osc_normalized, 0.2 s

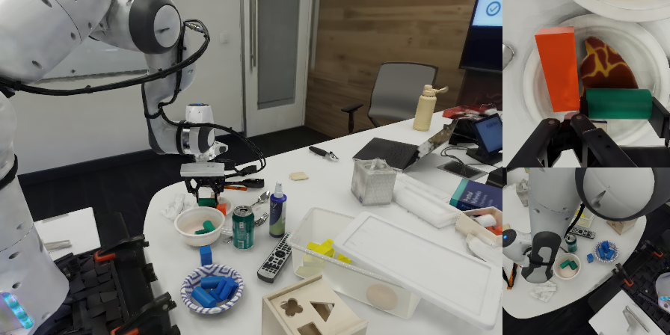R 495 379 37, 1 -1 -100, -86 51 -2, 60. Camera 142 -521 628, 46 77 -44, 86 -51 -1

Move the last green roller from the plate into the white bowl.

[-0.009, -0.002, 0.042, 0.000, 0.000, 0.000, 0.55]
